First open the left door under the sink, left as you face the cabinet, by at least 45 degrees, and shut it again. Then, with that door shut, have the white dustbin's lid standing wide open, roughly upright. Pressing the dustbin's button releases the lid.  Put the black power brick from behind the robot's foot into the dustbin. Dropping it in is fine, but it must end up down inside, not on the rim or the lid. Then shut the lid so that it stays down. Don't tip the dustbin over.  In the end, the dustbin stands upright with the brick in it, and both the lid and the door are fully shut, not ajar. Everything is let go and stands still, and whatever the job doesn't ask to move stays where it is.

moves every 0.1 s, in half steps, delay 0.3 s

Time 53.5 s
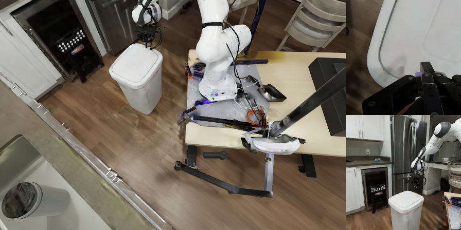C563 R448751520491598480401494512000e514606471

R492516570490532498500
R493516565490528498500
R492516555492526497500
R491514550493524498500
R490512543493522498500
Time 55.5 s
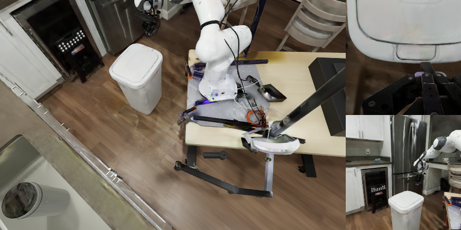C563 R448754547486595472410499544000e514627481

hold
hold
hold
hold
hold
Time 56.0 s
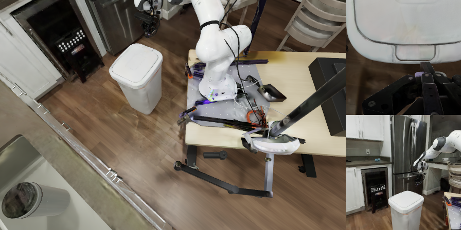C563 R447754547486595472411500546000e513628480

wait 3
R498526491
R496554483500502500500
R494580478
R491590484
R489584494
R487570503505502503500
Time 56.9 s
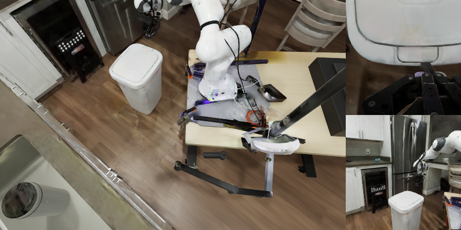C563 R448758545487595471411501546000e513630480

R488556511505502503500
R488544513505502503500
R489530515505502503500
R491526514505502503500
R491524514505502503500
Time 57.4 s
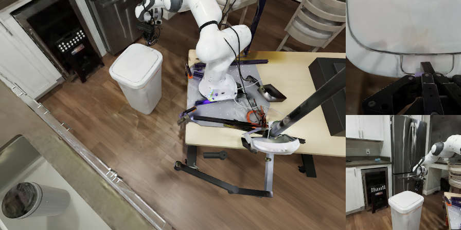C563 R448771541487594470412503547000e511638481

R491524511505500503500
R491524511507500502500
R491526511507500502500
R491526511507500502500
R492520512507500502500
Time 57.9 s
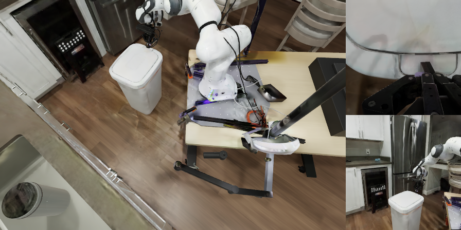C563 R448775541486594470412502547000e511642481

R492516512505500503500
R495518510
R495518507
R495518507
R497518505
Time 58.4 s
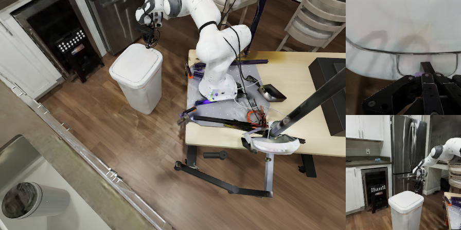C563 R447777542486595470412502547000e511644481

R497518505
R495516504
R497508503
R497504500
R497504497
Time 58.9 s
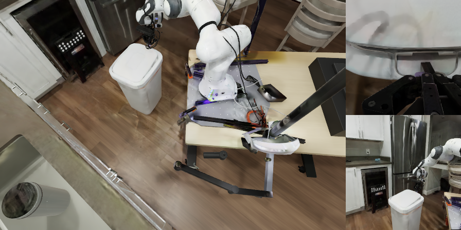C563 R447778543486595472412501548000e511645481

R497504497
R499504496
R499502496
R499502496
R499502496
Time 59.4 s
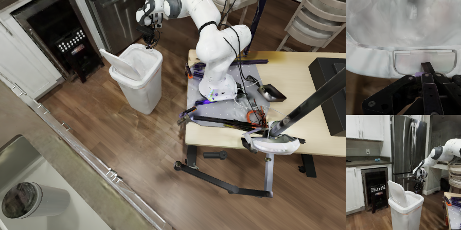C563 R447778543485595472412500548000e511646481

R499502496
R499502496
R499502496
R500498497e499494498
R500486500502498499500e499484498
R504464505503496497500e499466498
R508436512505492496500e499442498
R516402518508490493500e502412496
R528364523508488491500e505378493
R542332521508486488500e511346485
R560308511508484485500e517322477
R578290498507484483500e527304464
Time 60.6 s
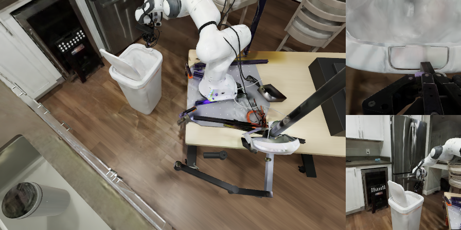C563 R446774546485596475411498546000e511643480

R595276484507484481500e535290449
R611268469507484478500e545284429
R596324458503488482500e538330437
R604322446503490482500e546330422
R619316436504490480500e556328406
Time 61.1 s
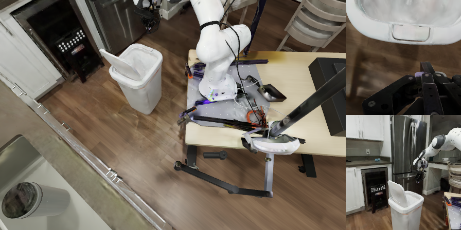C563 R450744555490598484408497539000e512621477

R638296425507490481500e569318381
R616336426504492483500e560352398
R627330411502494485500e572352379
R639330395502494485500e584356358
R657322376505494485500e599356334
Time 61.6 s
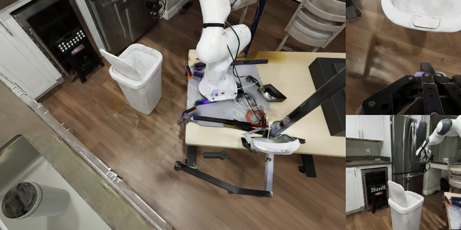C563 R464713554498599490406501534000e519596466

R628362391504494489500e583388361
R634366373504494489500e594396344
R640376359502494490500e604410330
R654380342502494490500e617420311
R627410368502496493500e596442345
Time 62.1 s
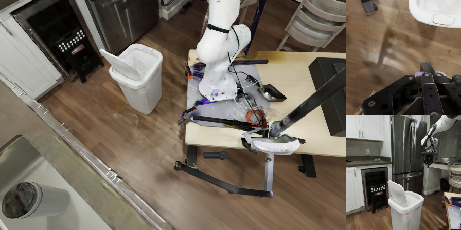C563 R481686545502600495405504532000e530575447

R628420357503496495500e604456333
R626434346502496496500e608472326
R629444332502494496500e619486314
R627454323502492499500e625502306
R619468323502492499500e627520305
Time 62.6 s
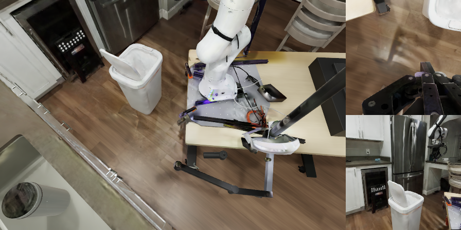C563 R500668528503600498405504531000e545564424

R607484327503492500500e622536314
R593498339503490500500e614550326
R581510353501490502500e606560344
R570518367501490502500e595564362
R559522382503490500500e583564380
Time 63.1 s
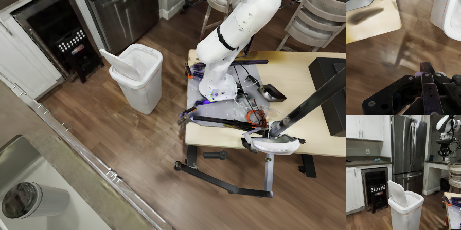C563 R517660505502600499404502529000e561564399

R551524400502492499500e569562397
R541522416502492499500e558556415
R536518434502494496500e544546435
R530514450500496494500e533534453
R527512461499496493500
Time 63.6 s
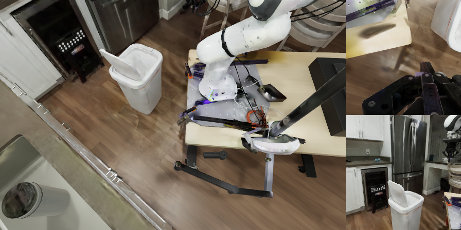C563 R525662488498600500403498525000e574571381

R525510468499498493500
R525510471499498493500
R526508472499498493500
R526508472499498493500
R522506476
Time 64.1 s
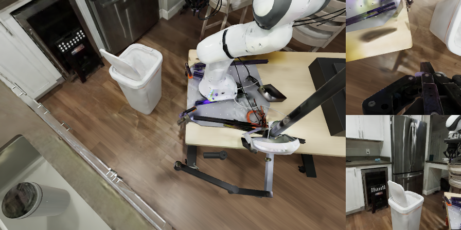C563 R526663485497600500403497524000e577574376

R514502483
R506500489
R502500496
hold
hold
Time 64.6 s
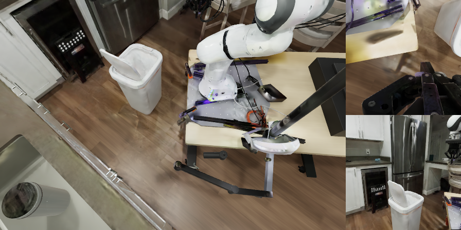C563 R529664481500600500403500522000e579576374

R498502504
R498500504
R498500504
R498500504
R498500504
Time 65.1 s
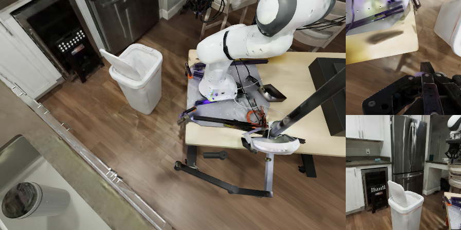C563 R529664481499600500403499523000e580577373

R498500504
R500500506
R500498506
R500498506
R528498499500502500540
R559498491500504500540
R569498488500504500540
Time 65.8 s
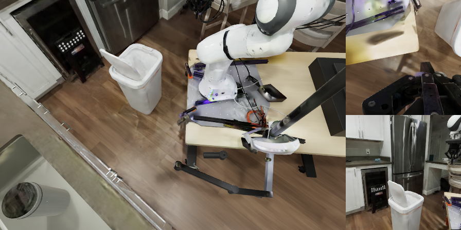C563 R529664481500600500403500523000e579577373

R585498482501506502540
R592498475503506503540
R600500469503508503540
R579502469501506504540
R576504463504512505539
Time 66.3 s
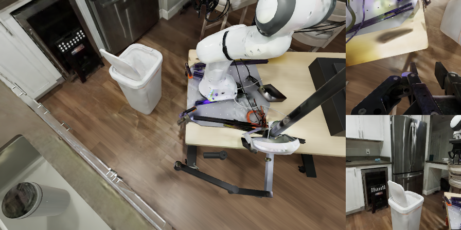C563 R538664481502600499404502527036e579578371

R578506459503518503529
R583506455503524503520
R584506451503534503511
R584506448504542505500
R579506445505550503500
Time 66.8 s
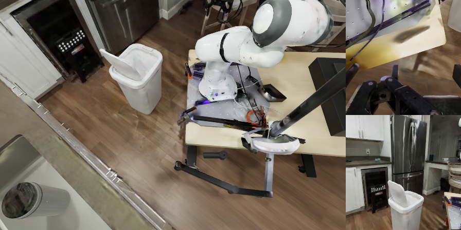C563 R554663478502600498407502538083e577584362

R572508443504552502500
R565508444504554502500e448558434
R562508446504554502500e446554441
R560508447504554502500
R560508447504554502500
